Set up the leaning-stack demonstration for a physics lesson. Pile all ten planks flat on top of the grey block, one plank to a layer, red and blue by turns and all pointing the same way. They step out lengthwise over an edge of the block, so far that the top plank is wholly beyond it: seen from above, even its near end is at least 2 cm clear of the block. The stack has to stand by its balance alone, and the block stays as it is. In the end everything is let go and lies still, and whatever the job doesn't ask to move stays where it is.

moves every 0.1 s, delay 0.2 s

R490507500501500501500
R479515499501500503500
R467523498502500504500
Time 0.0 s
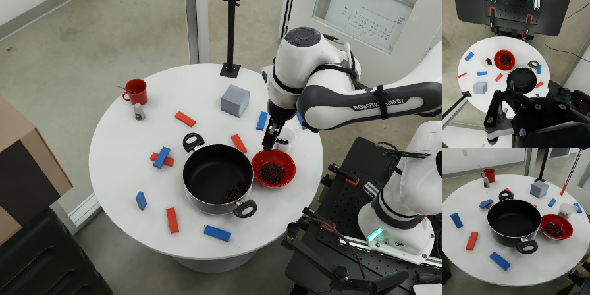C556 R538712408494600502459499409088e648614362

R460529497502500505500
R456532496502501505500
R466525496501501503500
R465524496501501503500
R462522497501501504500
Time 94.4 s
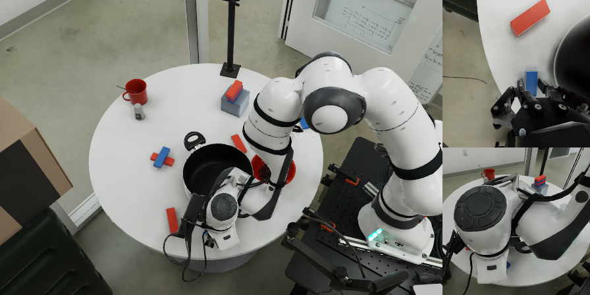C556 R498808379492598518534485593040e561651396

R502498501500501500470
R502498501500500500470
R502498501500500500470
R502498501
R502498501
R502498501
R502498501
R502498501
R501498500
hold
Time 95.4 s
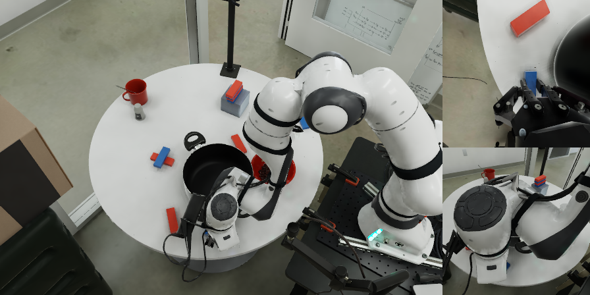C556 R498808379492598518534485593030e561651396

hold
hold
R500487499
R500475499
R500453499
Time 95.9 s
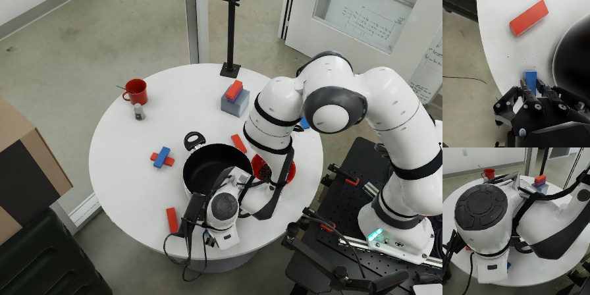C556 R498807379492598519534485593030e561650396

R501434499
R503421500
R505414502
R510416513
R512420524
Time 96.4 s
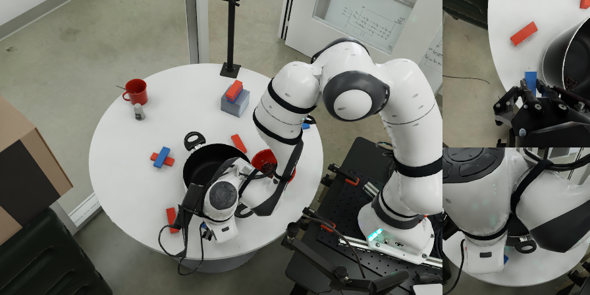C556 R496790378490598518535487593030e570639395

R514439534501507498490
R514456540500514498490
R513475542500518498490
R510486541498519498490
R507493538498518499490
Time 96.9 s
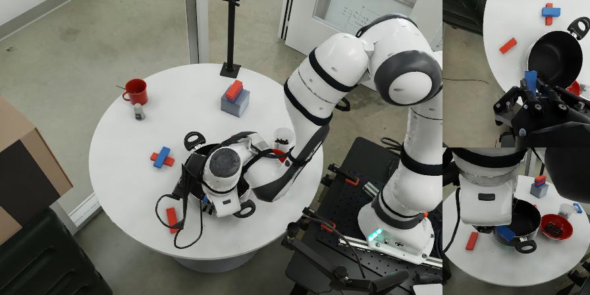C556 R499765389493597521543484589030e587624392

R505495539497518499490
R503496541498518500490
R502495543498518500490
R498495532498514500490
R496494533498515500490
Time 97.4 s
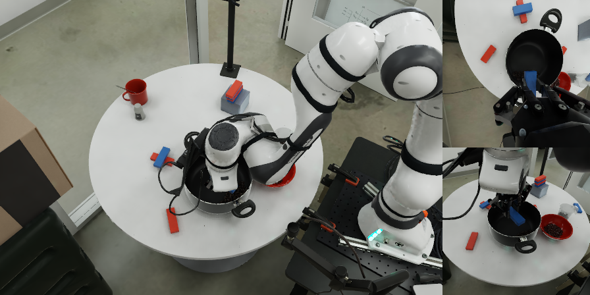C556 R504763406499598522561484577030e591622394

R495494534498516500490
R496494540498517501490
R494495532498514501490
R495497534498514501490
R495497536498516500490
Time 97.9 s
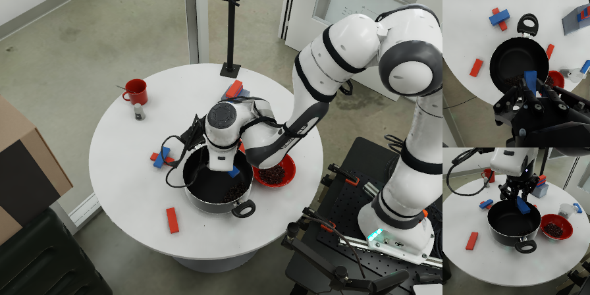C556 R506761421502598522575484565030e593622397

R496498540498517500490
R493499532497514500490
R493501534497514500490
R493503536496516500490
R493503541496518500490
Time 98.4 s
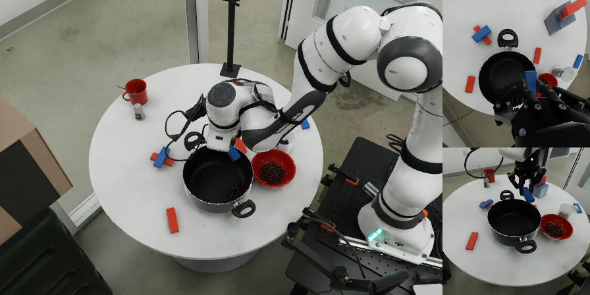C556 R509759435506597523585483550030e594622399

R491505533496514501490
R490505535496514501490
R491506536496515501490
R492505541496517500490
R491505534496514500490
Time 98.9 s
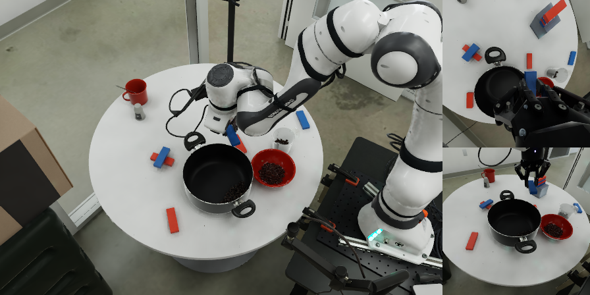C556 R511757449509597521593484534030e594624403

R491506536496515501490
R491506538496516501490
R492506543497517501490
R491507535497514501490
R491507536496514501490
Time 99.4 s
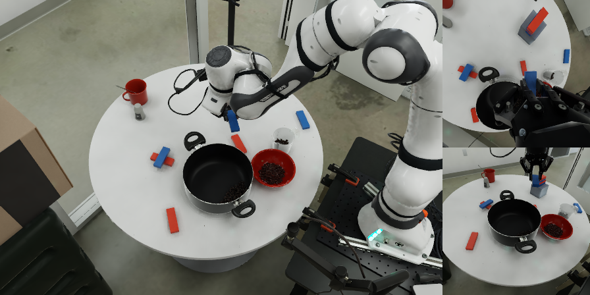C556 R513756464513597519597484517030e593626408

R491508538496516501490
R491507543496517501490
R490507536496514501490
R491508537496514501490
R491508539496516501490
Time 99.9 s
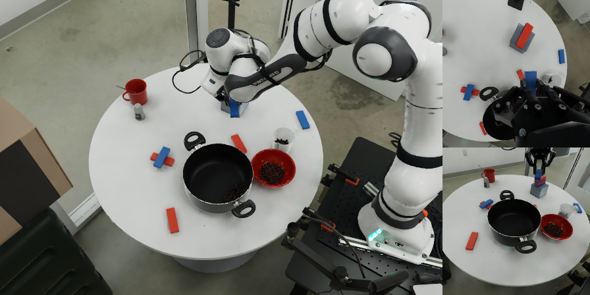C556 R515755478515597517599485498030e592630413

R492508544496517501490
R490509536496514501490
R490510538496514501490
R491510540496516501490
R491509545496518502490
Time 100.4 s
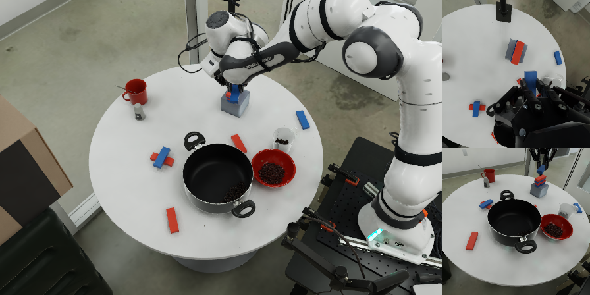C556 R517753493518597514597485481030e590635419

R490510536496514502490
R490513533497516502490
R489516529497519502490
R489525527497515502490
R488532525496510501490
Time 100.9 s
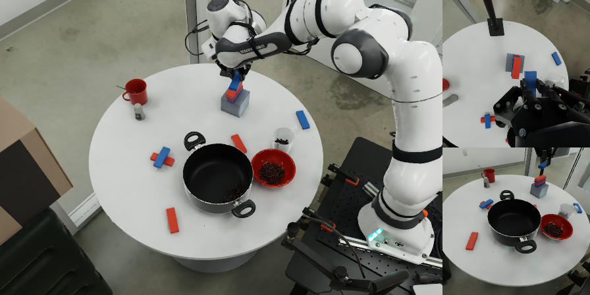C556 R519753506520597510592485463030e587642425

R488537521496505501490
R488537517496503501490
R488533514496502502490
R489525510497501502490
R489521507497501502490
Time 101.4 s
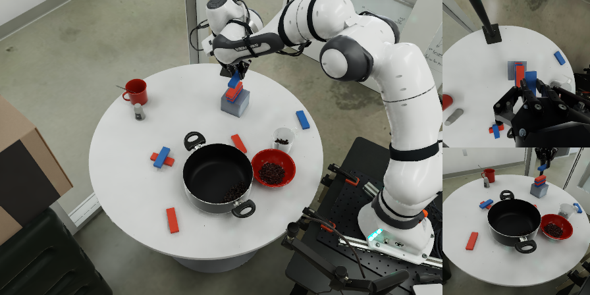C556 R519759514521597508587485453030e585651430

R489519504497500502490
R490520502497500502490
R490521501497500502490
R490522501497500502490
R490523502497500502490
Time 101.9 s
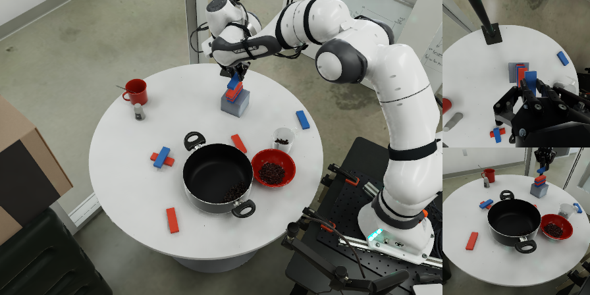C556 R519763516521597508587485453030e583655432

R490520502498500502490
R489517502498500502490
R489515503498500502490
R489513503498500503490
R489513502498500503490
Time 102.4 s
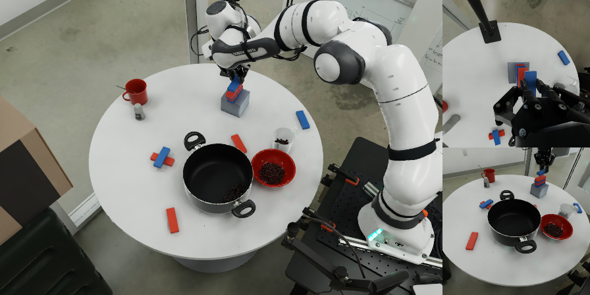C556 R519766515522597507587484453030e583657432

R490513502498500502490
R491512502
R492509502
R494505501
R497500501
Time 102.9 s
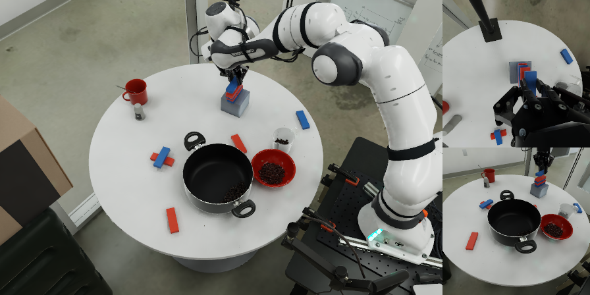C556 R518769516520598505586484452030e582659433

R500497501
R502496500
R503497499
R503498498
R503498497
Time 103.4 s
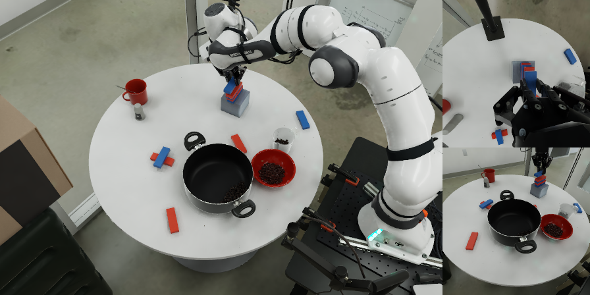C556 R516770517519598505587485453030e581661434

R503498497
R503498497
R503498497
R502498497
R502498497
R502498497
R502498498
R502499498
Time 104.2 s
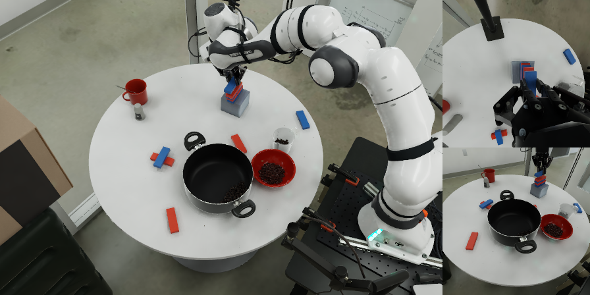C556 R516770517520598505587485453030e581661434

R501499498
hold
hold
hold
hold
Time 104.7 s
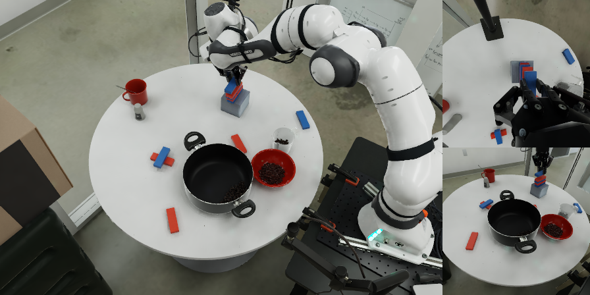C556 R516769516520598505587484453030e581661433

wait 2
R500504501
R501506502
R501507502
R501509503
R501511504501501501490
R500511504
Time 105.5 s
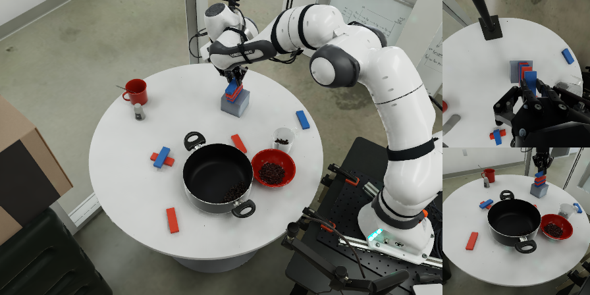C556 R517770515521598504587484453030e581660433

R498510505
R496509505
R495507506
R495507506
R495507506
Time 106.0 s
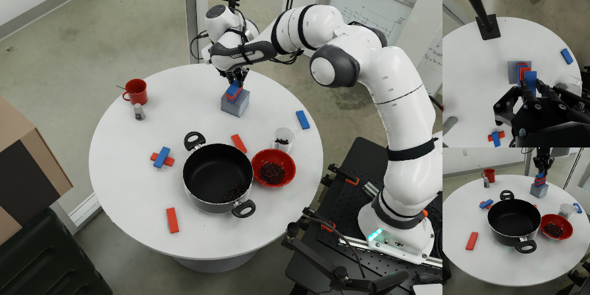C556 R519771515522598504587483453030e581660433

R495507506
R496507505
R497506504
R498504503
R499502503
R499499502
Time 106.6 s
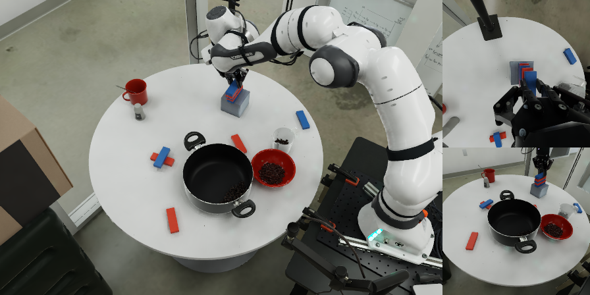C556 R518773516520598505587485453030e581661434

R498498502
R498498502
R498499501
hold
hold
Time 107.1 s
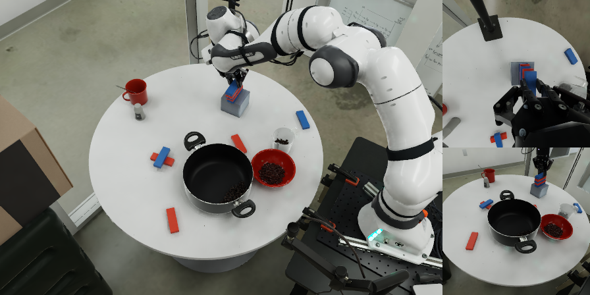C556 R518773517520598505587485452030e581661434

hold
hold
hold
hold
R501498499
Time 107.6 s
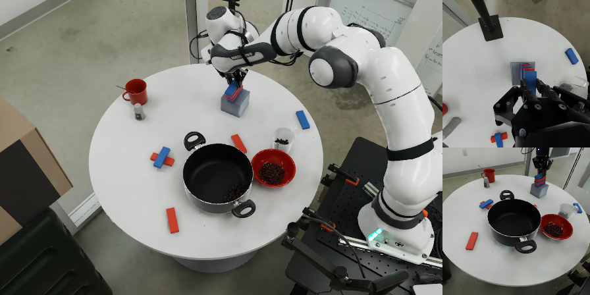C556 R517773517519598505587486452030e581662434

R502498499
R502499499500500499534
R502499499500500499534
R502499500500500499534
R501499500500500500525
R501499500500500500516
R501499500500500500506
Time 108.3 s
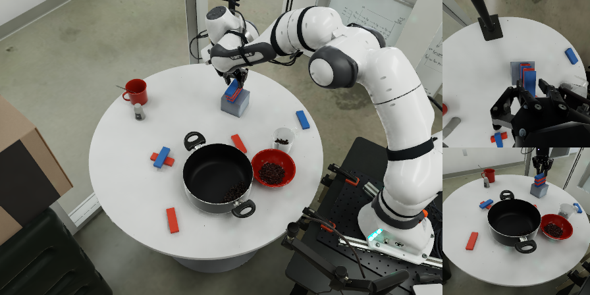C556 R517773516520598505587485452053e581662434

hold
hold
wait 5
R500487500500500500511
R500474499500500500511
R501465490499497501522
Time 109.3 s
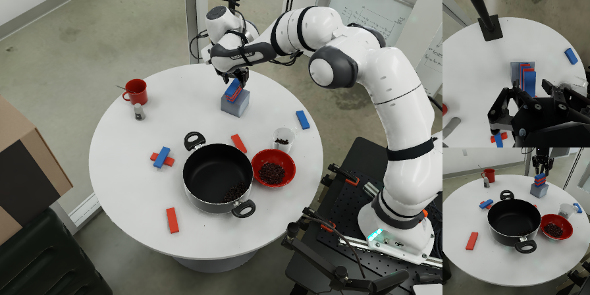C556 R517773517520598505586485452065e581661434

R502460481499493501513
R504474468497485502512
R509490458496479503500
R511507451495475504500
R513517449496473505500
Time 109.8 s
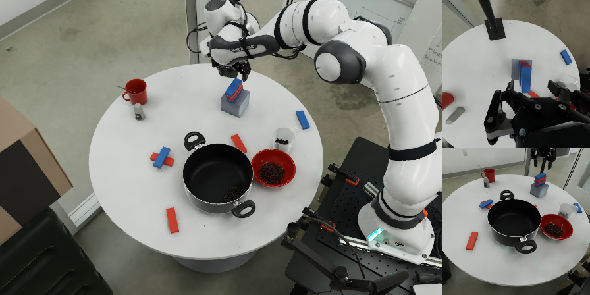C556 R516763513518598505590486458088e583655432

R513516459497479505500
R513515458497479505500
R512514457497477505500
R510509464498481505500
R510510461498480505500
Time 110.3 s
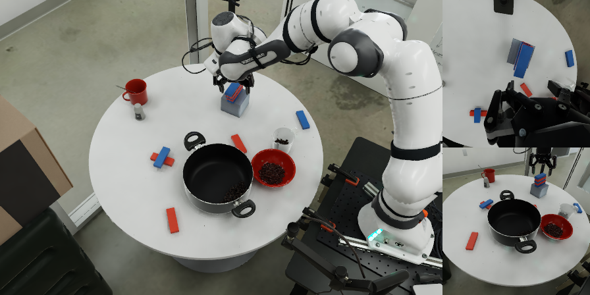C556 R517768500514599504597487482088e588646429

R510511459498478506500
R510509466499481505500
R510512466498479506500
R510514465498477506500
R509517466497474507500
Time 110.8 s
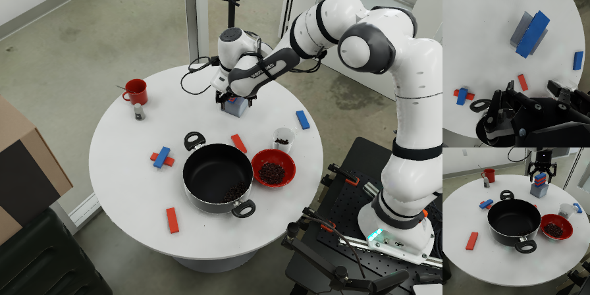C556 R519774486508600502599492509088e592641427

R509520468497473507500
R509527472498480506500
R508534476499488504500
R506542478500494503500
R502537484500497503500
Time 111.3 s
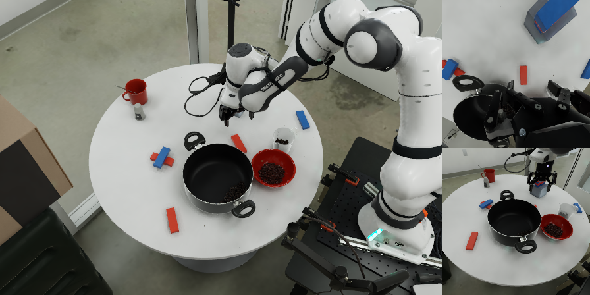C556 R521781474503600499593498536088e594640428

R500539491
R499537497
R498535500
R497533502
R496529504
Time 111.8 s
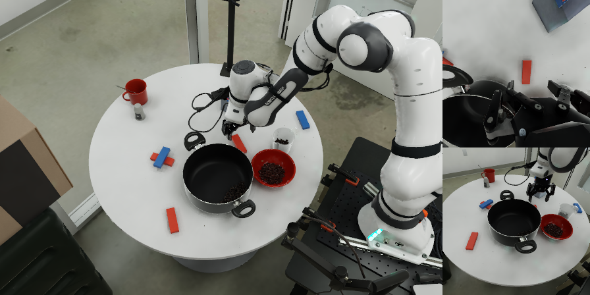C556 R523793468502600498592499540088e592645430

R495522505
R495519506
R495516506502501502500
R495516506502501502500
R495516506
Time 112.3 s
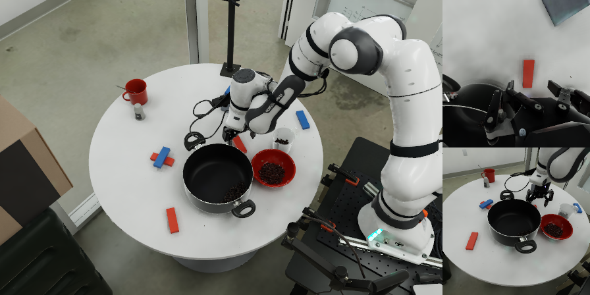C556 R523801467502600497592500540088e590650433

R495517506
R496517505
R496514505
R496511505
R496508505
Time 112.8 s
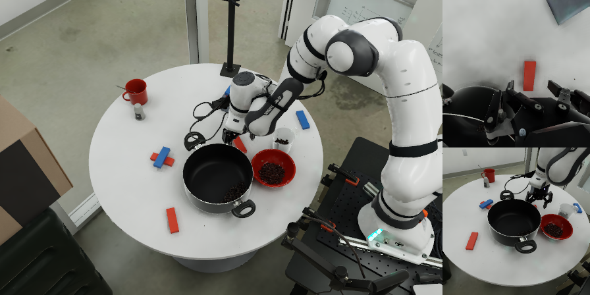C556 R523804468501600497592500540088e588652434

R496506505
R497505504
R498504502
R499503501
hold
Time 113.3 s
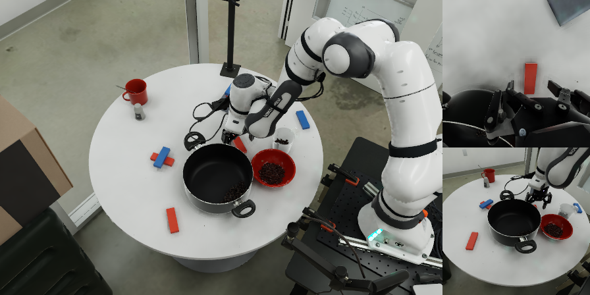C556 R522806469500600499592500539088e587654434

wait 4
R500501500
R500504501
R500504501
R500503500
R500503500500501500460
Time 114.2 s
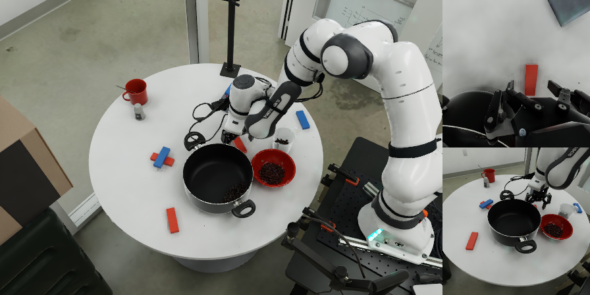C556 R522807469500600499592500539088e586655434

R500501500500501500460
R500501500500500500460
R500501500500500500460
R500501500500500500460
R499501500500500500460
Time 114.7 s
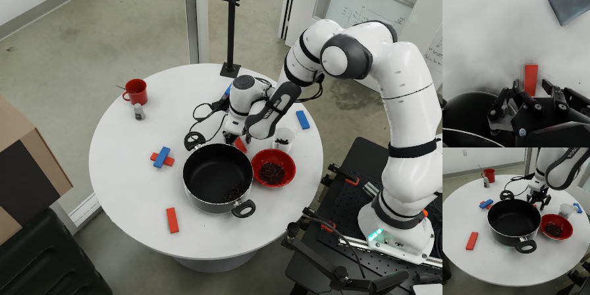C556 R522808469500600499592500539059e586655434

R499500500500500500460
R499500500500500500466
R500500500500500500471
R500500500500500500471
R501500500500500500471
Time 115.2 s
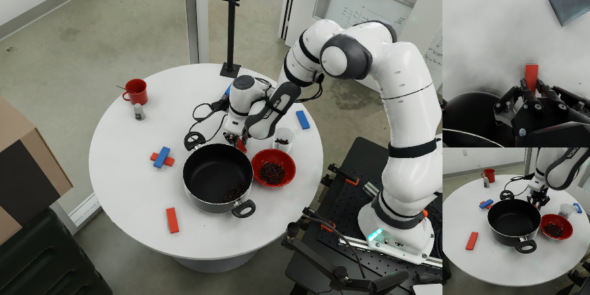C556 R522808469500600499592500539029e586655434

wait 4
R500488500
R500477500
R500455500
R501434499
R505418496
R511409492
R515430489498499497490
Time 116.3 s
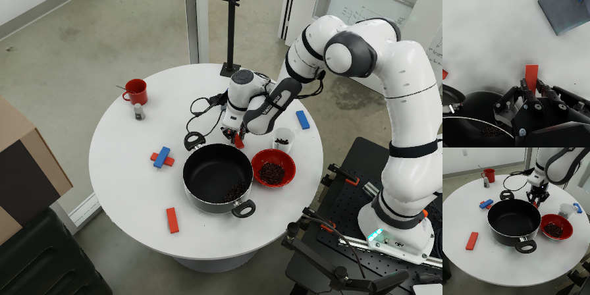C556 R518800472498600501592502538029e588651432

R516433494498498497490
R515435499497498497490
R512444507496506498490
R510452513497513498490
R507464519497519498490
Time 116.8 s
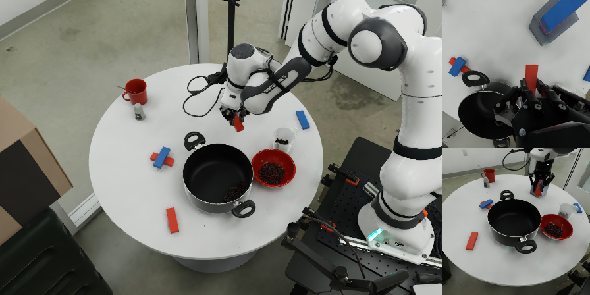C556 R518776474498600502593501537029e596637425

R503473521497523498490
R500481526496525499490
R498486530496527499490
R495490534496527499490
R492494536496527499490
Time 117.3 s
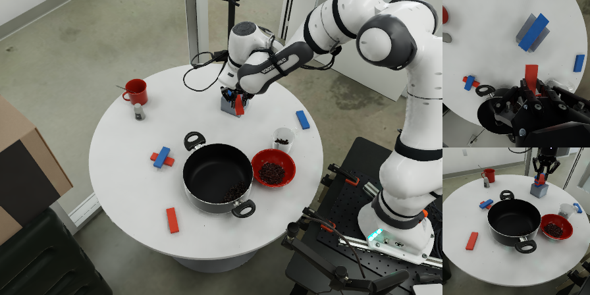C556 R519764484499600503599501513029e598634423

R489497537496527499490
R488498538496527499490
R487498537496527500490
R487498534496525500490
R489498524496520500490
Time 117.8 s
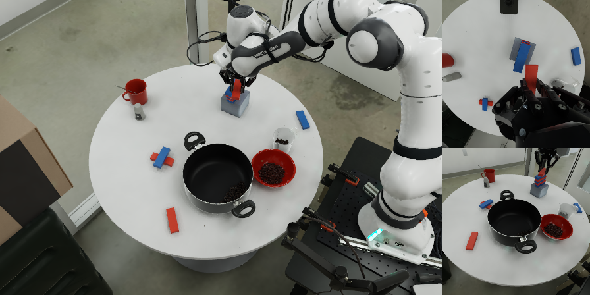C556 R518761500500600503598501479029e596639427

R491503518496515500490
R492507513496512500490
R493509510496510500490
R494507506495508500490
R495507502495505500490
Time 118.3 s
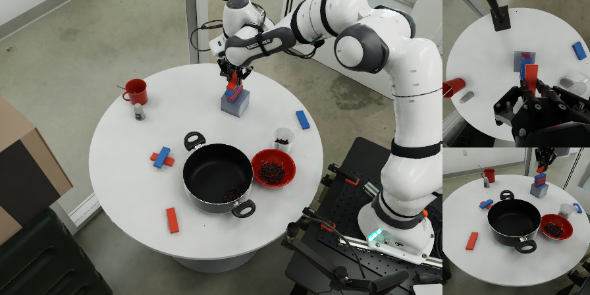C556 R516762510500600504591502458029e592646431

R496506499496503500490
R497507497496502500490
R498507495496501500490
R498507495496501500490
R498506496497501500490
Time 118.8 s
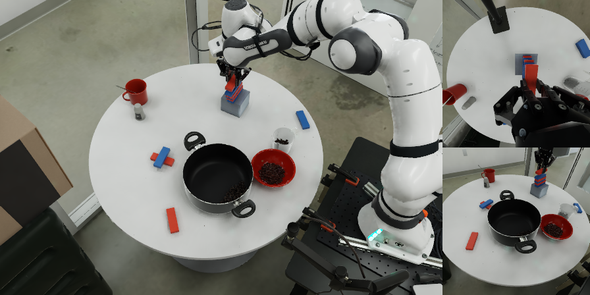C556 R515766512500600503589501454029e590650433

R497503497497501500490
R497500497
R497498497
R498498497
R498498497
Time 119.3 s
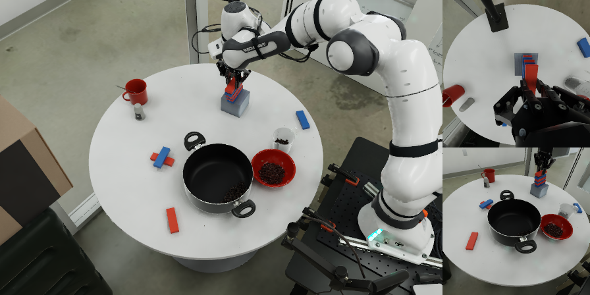C556 R515768512500600502588501453029e590651434

R499498496
R500499497
R500499498
hold
hold
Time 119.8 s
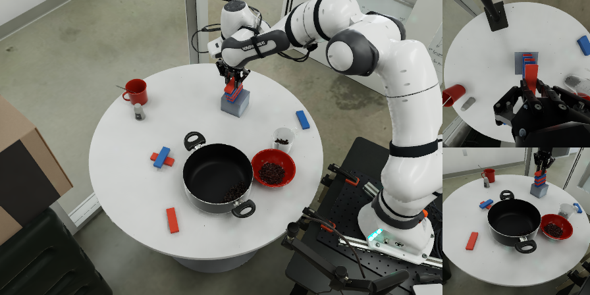C556 R514768511500600500588500452029e590652434

hold
hold
hold
hold
hold
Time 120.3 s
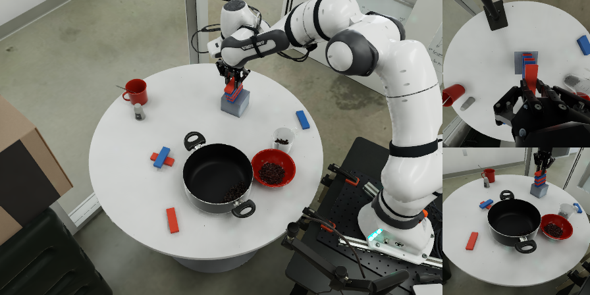C556 R514768511500600500588500452029e589652434

R500503500
R500506500
R500507500
R499506500
R499503501
R498501501
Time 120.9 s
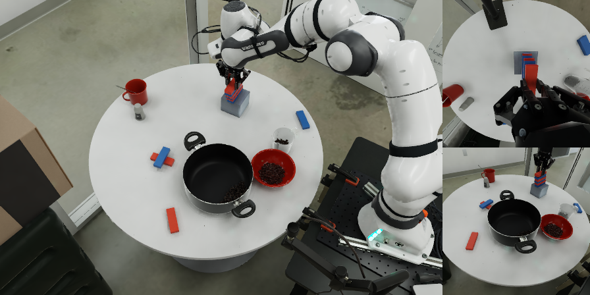C556 R514769511500600499588499453029e589652434

R498500501
R499500501
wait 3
R499501501501500501535
R499501500500500501535
R500501500500500500534
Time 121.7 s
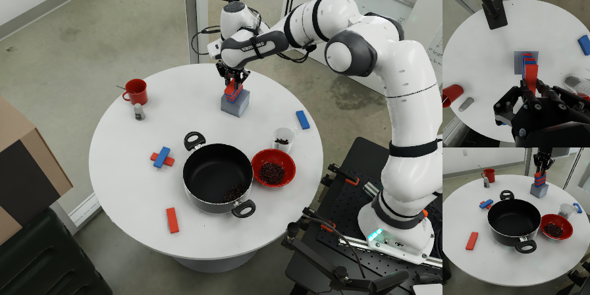C556 R514769511500600499588499453029e589653434

R501501499500500500526
R501501499500500500516
R501500499500500500507
hold
hold
